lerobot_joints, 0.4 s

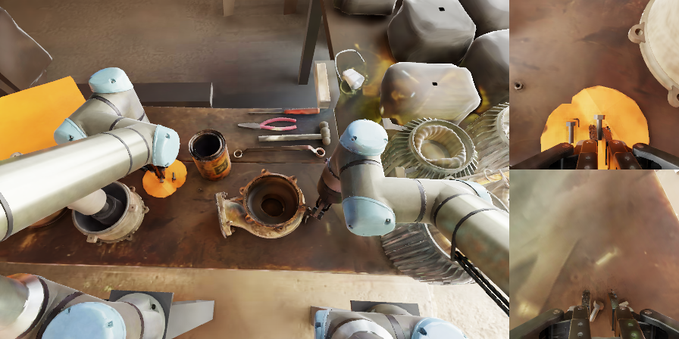R joints 89 -96 140 -127 -85 -58, 299 -154 35, -15 9 -98, -83 54 17, 21. L joints 76 -81 125 -122 -97 -26, 401 307 34, -25 -6 -97, -23 97 0, 8. Camera 81 -8 755, 43 4 -90, 4 -100 -3
{"right_j1.pos": 89.0, "right_j2.pos": -95.6, "right_j3.pos": 140.4, "right_j4.pos": -127.2, "right_j5.pos": -85.0, "right_j6.pos": -57.8, "right_grip.pos": 24, "left_j1.pos": 75.7, "left_j2.pos": -80.5, "left_j3.pos": 124.6, "left_j4.pos": -121.6, "left_j5.pos": -97.2, "left_j6.pos": -26.0, "left_grip.pos": 10}

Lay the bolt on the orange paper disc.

{"right_j1.pos": 89.0, "right_j2.pos": -95.6, "right_j3.pos": 140.4, "right_j4.pos": -127.2, "right_j5.pos": -85.0, "right_j6.pos": -57.8, "right_grip.pos": 24, "left_j1.pos": 76.2, "left_j2.pos": -79.4, "left_j3.pos": 125.0, "left_j4.pos": -122.7, "left_j5.pos": -97.3, "left_j6.pos": -25.2, "left_grip.pos": 0}
